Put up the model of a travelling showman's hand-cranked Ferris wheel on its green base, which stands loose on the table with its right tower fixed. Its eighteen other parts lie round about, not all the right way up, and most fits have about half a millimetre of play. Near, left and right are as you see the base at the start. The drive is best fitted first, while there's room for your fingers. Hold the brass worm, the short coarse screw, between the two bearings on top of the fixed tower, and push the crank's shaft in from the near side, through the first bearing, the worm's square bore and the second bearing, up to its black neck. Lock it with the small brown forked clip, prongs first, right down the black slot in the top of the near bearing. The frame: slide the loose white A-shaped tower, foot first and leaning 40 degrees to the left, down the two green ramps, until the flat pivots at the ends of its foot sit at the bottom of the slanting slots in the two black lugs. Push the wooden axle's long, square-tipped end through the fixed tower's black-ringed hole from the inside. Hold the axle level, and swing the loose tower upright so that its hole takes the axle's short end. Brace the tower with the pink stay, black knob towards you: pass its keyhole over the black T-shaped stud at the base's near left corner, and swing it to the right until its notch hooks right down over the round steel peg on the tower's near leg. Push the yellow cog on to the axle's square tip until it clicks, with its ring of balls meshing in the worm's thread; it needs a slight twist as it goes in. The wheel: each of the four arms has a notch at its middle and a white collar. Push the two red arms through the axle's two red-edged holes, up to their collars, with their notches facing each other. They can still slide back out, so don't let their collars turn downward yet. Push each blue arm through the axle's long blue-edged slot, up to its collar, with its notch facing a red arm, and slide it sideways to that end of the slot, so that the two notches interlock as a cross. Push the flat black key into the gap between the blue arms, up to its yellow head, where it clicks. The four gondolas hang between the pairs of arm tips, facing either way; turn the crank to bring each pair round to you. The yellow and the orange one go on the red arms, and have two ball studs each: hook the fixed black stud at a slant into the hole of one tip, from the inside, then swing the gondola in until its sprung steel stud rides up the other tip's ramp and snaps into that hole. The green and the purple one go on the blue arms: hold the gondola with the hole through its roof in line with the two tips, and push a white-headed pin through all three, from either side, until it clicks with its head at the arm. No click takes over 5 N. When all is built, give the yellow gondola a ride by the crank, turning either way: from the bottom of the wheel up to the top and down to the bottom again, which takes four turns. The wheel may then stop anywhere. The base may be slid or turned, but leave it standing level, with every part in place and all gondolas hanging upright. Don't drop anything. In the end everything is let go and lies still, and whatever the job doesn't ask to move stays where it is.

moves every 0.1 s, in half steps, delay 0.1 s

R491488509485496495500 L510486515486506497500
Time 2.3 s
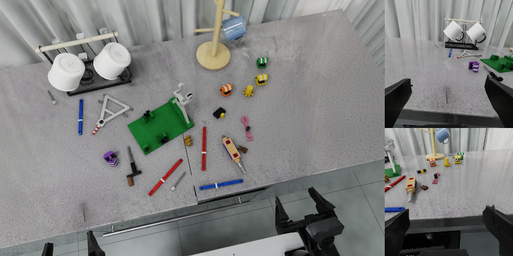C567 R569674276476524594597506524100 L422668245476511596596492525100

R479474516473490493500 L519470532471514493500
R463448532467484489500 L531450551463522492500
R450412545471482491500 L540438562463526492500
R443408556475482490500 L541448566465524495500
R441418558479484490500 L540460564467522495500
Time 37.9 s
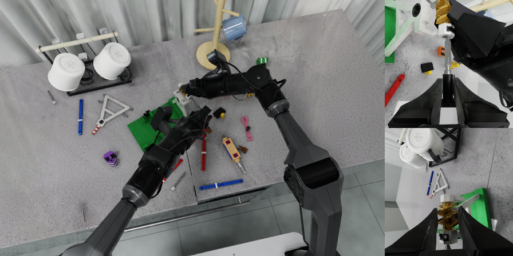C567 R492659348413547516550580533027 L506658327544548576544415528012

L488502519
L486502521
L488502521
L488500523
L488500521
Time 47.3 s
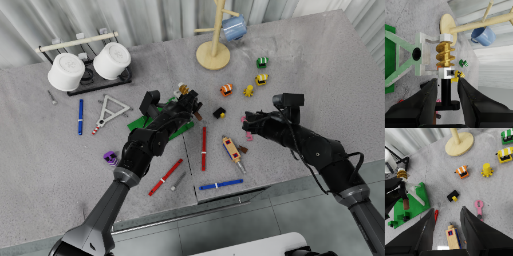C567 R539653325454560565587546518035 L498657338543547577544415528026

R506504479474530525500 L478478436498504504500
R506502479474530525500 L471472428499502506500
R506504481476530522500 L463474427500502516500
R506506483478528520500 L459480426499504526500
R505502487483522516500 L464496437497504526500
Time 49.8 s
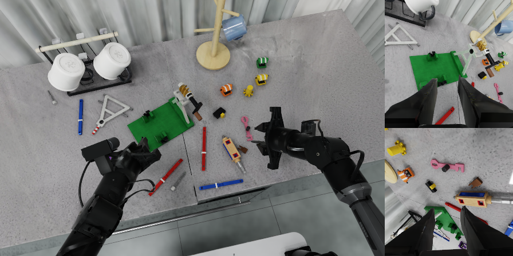C567 R543665314459578547499551414035 L464649302512556582589457516027

R502546480464530524500 L500506500
R502546478464530524500
R500548476462530524500
R500548476462530526500
R498546476464528524500
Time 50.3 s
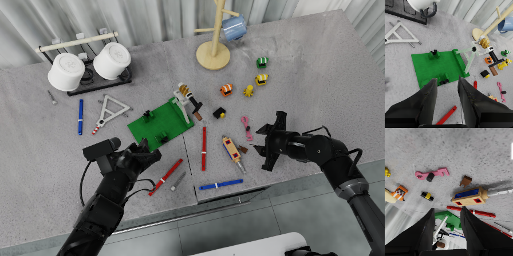C567 R544671313455579542472531409035 L464650301512558581590459517027

R498544476466524521500
R496538476470518519500
R496536476473516517500
R494534475475514516500
R493534473475514514500
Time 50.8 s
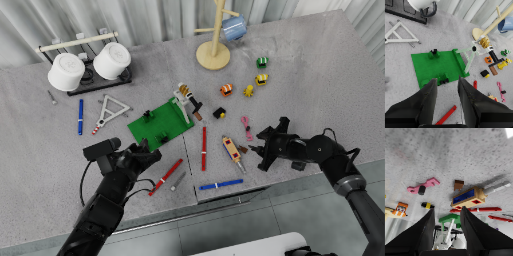C567 R544675312452579538453514413035 L464650301512558581589459517027

R495534474475514514500
R496528478479508510500
R496522480485504508500
R494518480488500505500
R494516480488498503500
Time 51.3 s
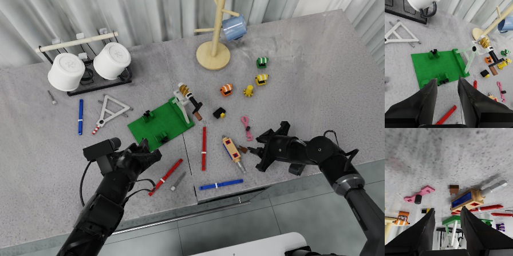C567 R544678311450579536446504416035 L464650301512558581589459517027

R494516480490498503500
R494516478490498503500
R494512480490498503500
R495508486492496501500
R497504490
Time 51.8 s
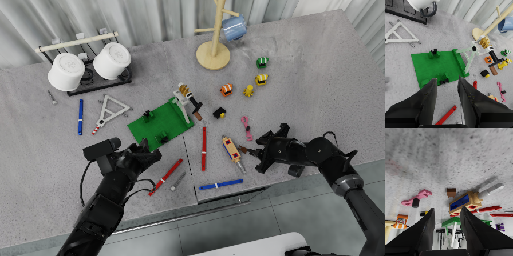C567 R544679310449579535446502416035 L464650301512558581589459517027

R497502494
hold
hold
hold
hold
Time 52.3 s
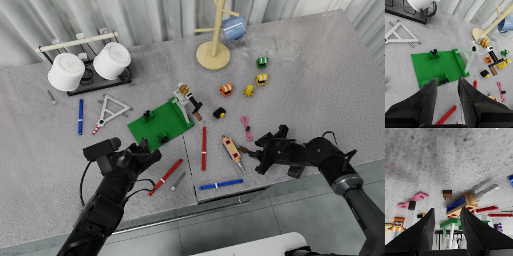C567 R543680309449580532446500416035 L464650301512558581589459517027

R496510502
R494522503
R494520503
R492522503
R492522505
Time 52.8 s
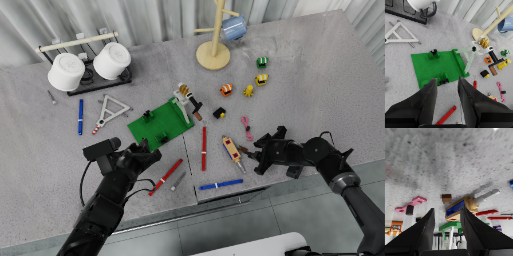C567 R543682309449580531447499415035 L464650301512558581589459517027

R492524503502502498500
R494518503
R494516503
R494516505
R492518505
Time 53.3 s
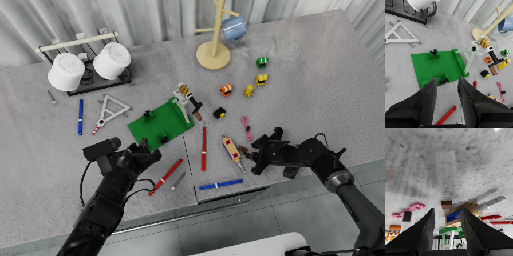C567 R542686309450581531447499416035 L464650301512558581589459517027

R492518503
R494512503
R496508500
R498504500
hold
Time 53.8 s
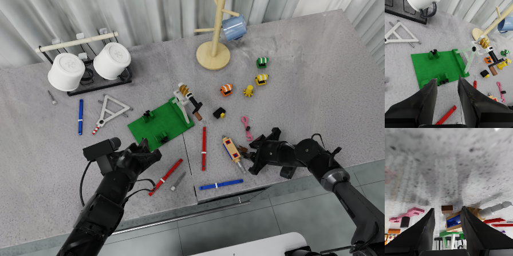C567 R541688310450580531446499416035 L464650301512558581589459517027

hold
hold
hold
hold
hold
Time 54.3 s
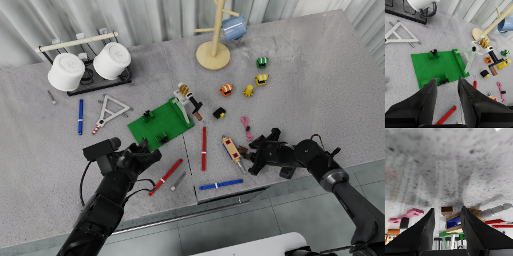C567 R541688310450580532446500416035 L464650301512558581589459517027

hold
hold
R500500500502500500466
R500500500500500500466
R500498500500500500481
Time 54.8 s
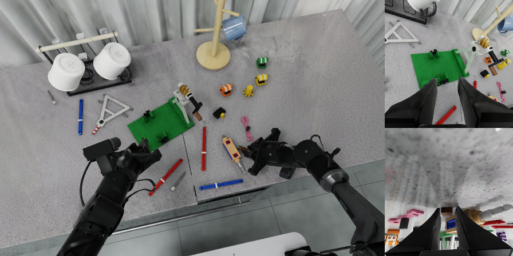C567 R541689310450580532446500416017 L464650301512558581589459517027

R500498500500500500486
R500498500500500500486
R500498500500500500486
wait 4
R500476500
R500454500502498500490
R492438505507492493490
R486434505513484489490
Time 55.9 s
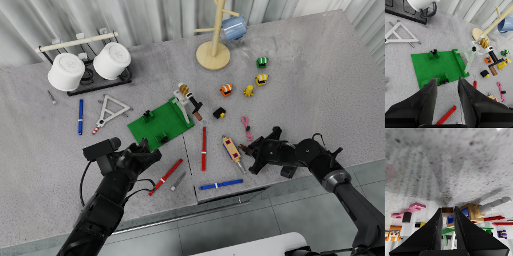C567 R541685310450580533446501416015 L464650301512558581589459517027

R483436512518476480490
R477440514522470476490
R477442516526468475490
R478444520528468475490
R478446522528468475490
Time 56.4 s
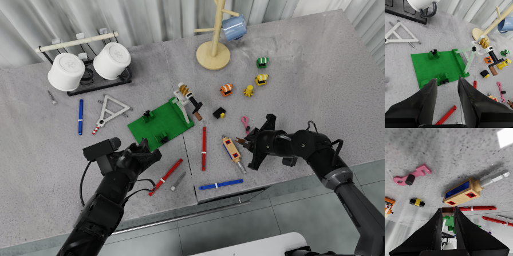C567 R536674312455583533465518408015 L464650301512558581589459517027

R478446524530468473490
R480450524530468473490
R480454526530468473490
R479458528530466473490
R479458530532466473490
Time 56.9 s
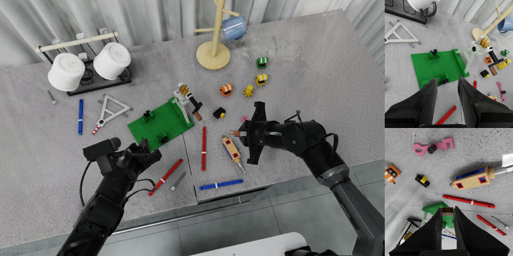C567 R531664315460584537491536407015 L464650301512558581589459517027

R479458532534466473490
R479456532534466473490
R477456534534466473490
R477456534536466472490
R479456534536466472490
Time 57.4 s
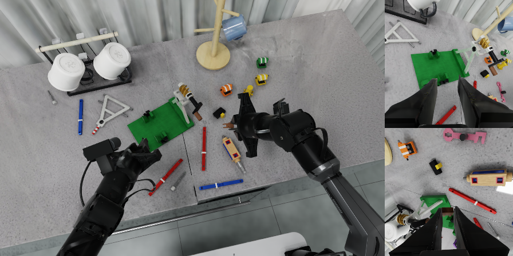C567 R526657319465584541520550416015 L464650301512558581589458517027

R479456534536466472490
R479454534536466474490
R479454536538466474490
R477456536538466474490
R477454536540466474490
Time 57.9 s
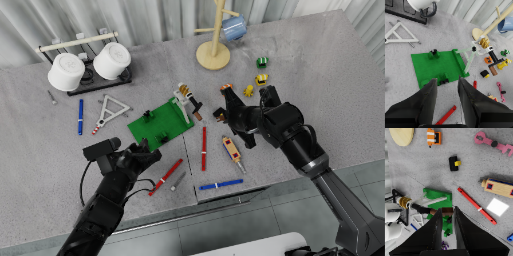C567 R521652322468583546547556432015 L464650301512558581589458517027

R477454536540466474490
R477454536540464474490
R478452538542464474490
R478452538542464474490
R476452539544464476490
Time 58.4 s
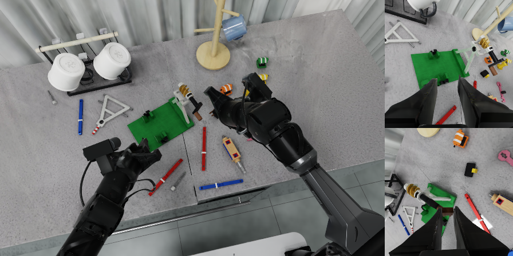C567 R516649326469580551571555456015 L464650301512558581589459517027

R476448541544464476490
R474448541546464477490
R474446541546464477490
R472446541546464479490
R472446541546464479490
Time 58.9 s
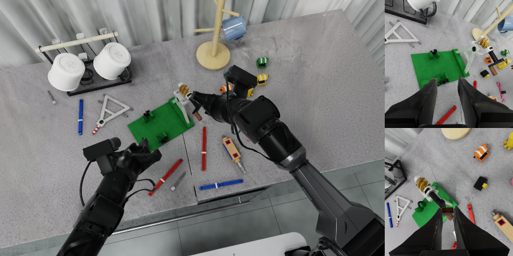C567 R511647330469577555587546485015 L464650301512558581589459517027

R472446541546464479490
R472444539548464479490
R472444539548464479490
R470444539548464479490
R470444539548462479490
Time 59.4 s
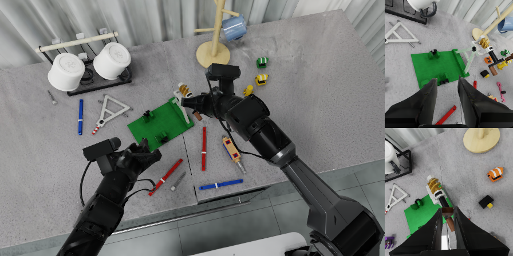C567 R506646334466573559594532515015 L464650301512558581589458517027

R469444537548462481490
R469442537548462481490
R467442535549462483490
R469446533547466485490
R473450529541472490490
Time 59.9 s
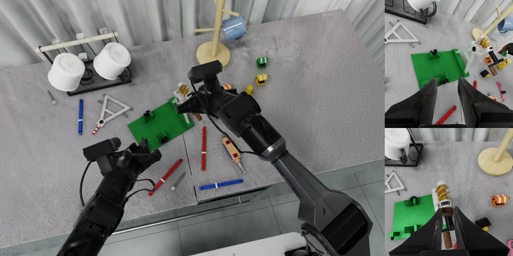C567 R501647338462570561590511543015 L464650301512558581589458517027

R478448524536480497490
R486450519530486503490
R490452517527492507490
R491456515525494510490
R493458515523496510490
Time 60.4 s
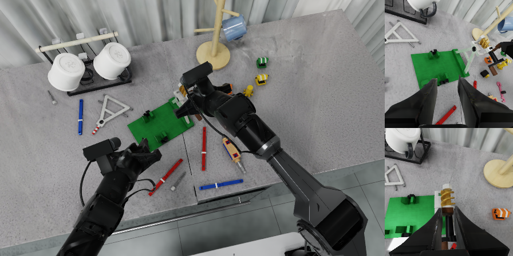C567 R498649340459568561584502554015 L464650301512558581589458517027

R495458515523496508490
R497456514521498508490
R495456515519498508490
R495456515519498508490
R495456515519498508490
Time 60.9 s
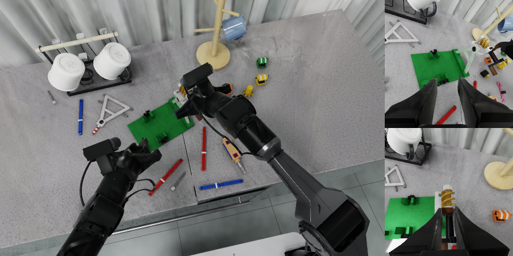C567 R498649340458566562584502555015 L464650301512558581589459517027

R497456514519498508490
R495458515519498508490
R495460513517498506490
R495462513515500507490
R497464512515500507490
R497466510513500507490
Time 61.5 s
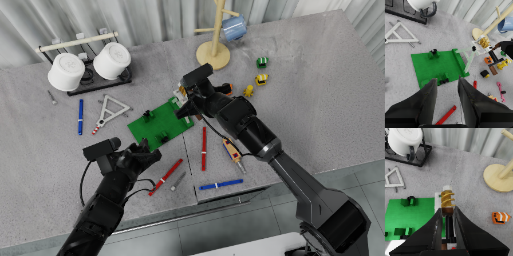C567 R497648341457564564583500555015 L464650301512558581589459517027

R500480502
R506500495
R505508493494502497490
R505510493494502497490
R504508496494502499490
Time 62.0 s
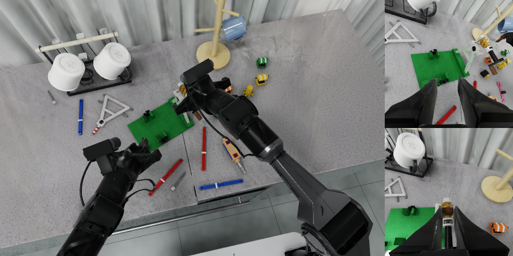C567 R497644343455558568583499556015 L464650301512558581589458517027

R502508496
R500504498
hold
hold
hold
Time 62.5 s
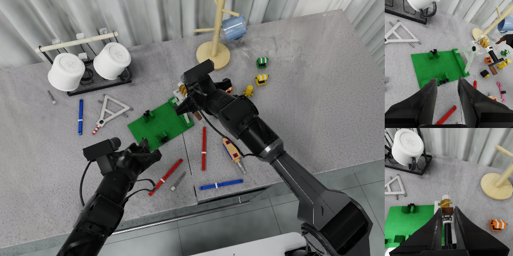C567 R497645342456560567583499555015 L464650301512558581589458517027

R498510500
R498518500498500498490
R498524502
R498522502
R498522502
R496520502
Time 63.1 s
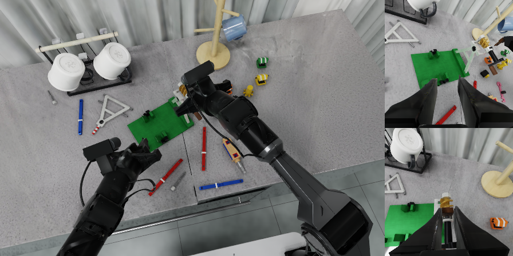C567 R497646342457561566584500555015 L464650301512558581589458517027

R496520502
R496520504
R496520502
R496520502
R498518502
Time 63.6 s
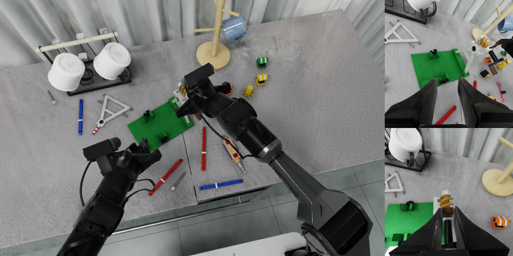C567 R497648342457561566584500555015 L464650301512558581589458517027

R498514502
R498514500
R498512500
R498512500
R498512500
R498512500
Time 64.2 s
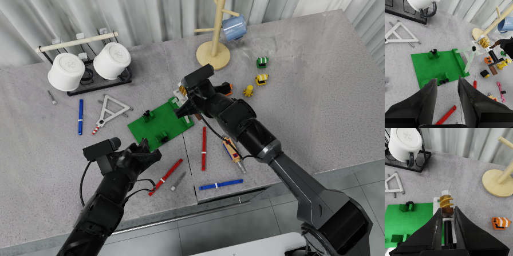C567 R497649342456560567584500555015 L464650301512558581589458517027

R500510500
R500508500
R500506500
R500506500
R500504500
hold
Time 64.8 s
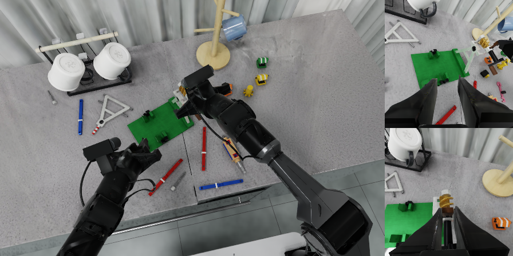C567 R497650342456560567584500555015 L464650301512558581589458517027

hold
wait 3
R500504500498500498490
R502512498
R502514498
R502516498
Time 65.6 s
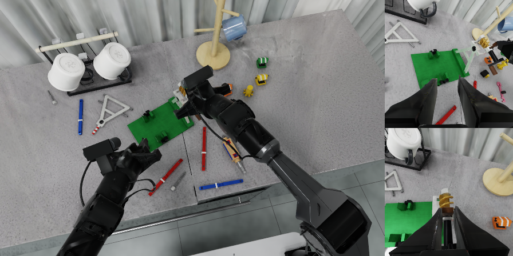C567 R497651343457561566584500555015 L464650301512558581589458517027

R502520500
R502520500
R504522498496500496490
R504524498496502496490
R504526498494502497490
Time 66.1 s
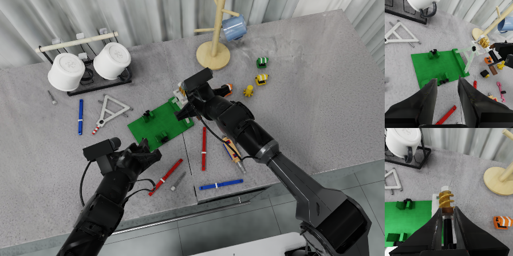C567 R497653342456561566583499555015 L464650301512558581589458517027

R506528497494502497490
R506528497493502495490
R506526497494502497490
R504522498496500496490
R502514498498500498490
R502512500
R502514500
R502514500
R502514500
R502512498
R502512498
R502512500
R502512500
R502512498
R502510500
R502510500
R502510500
R502508500
R500500500500500500490
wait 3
R500500500500500500516 L478504506502506504495
R500500500500500500516 L459510510505514510495
R511484485500500500512 L451514513507516511500
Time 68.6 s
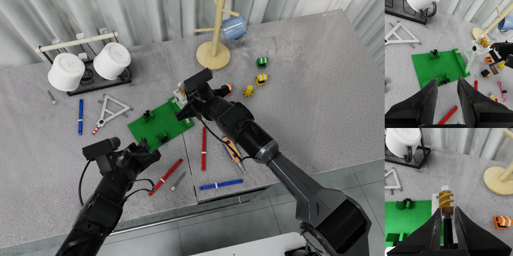C567 R497654342457562566583499555023 L463650302512558581590460515024

R519446470504500504500 L457514512509518511500
R534418459509502507500 L465506511509516507500
R546406451511502509500 L469502511511514505500
R533424467511502509500 L479498508508508501500
R544442474509504507500 L483500510508506501500
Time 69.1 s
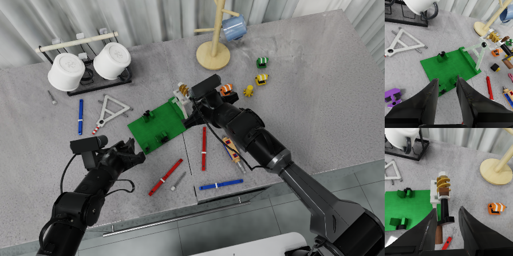C567 R503651335459564565584499554029 L454654304518558579594467503023

R560454478507508505500 L481500510508504499500
R578456474507512505500 L479504510508504499500
R557456482509510505500 L483504510
R557460484509510505500 L483506510504500500500
R565466484509510505500 L479508510504500500500
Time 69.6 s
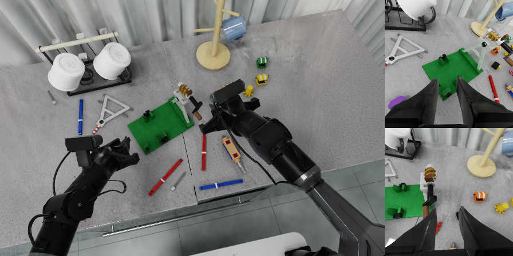C567 R516646329462563568587499550029 L451654305522556580595469495023

R578468480509512505500 L475512510504502500500
R559468486509510505500 L481512508
R555470487509508505500 L480514506502502498500
R563474486509510505500 L476516506500504498500
R575478483508512503500 L475520506500508500500
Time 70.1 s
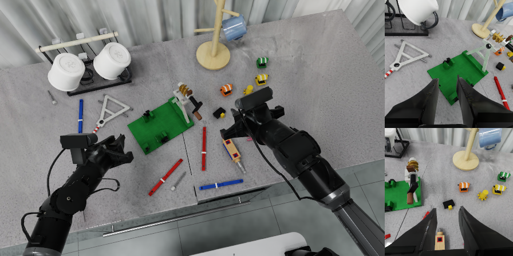C567 R530644324467562571591499542029 L447655308522553582596473491023

R555478491508508503500 L486518503500508498500
R555482491508508503500 L486522503500510498500
R561486490508508503500 L480526506500512498500
R573490489508510503500 L475530508500516498500
R552486497508508503500 L486524503500516496500
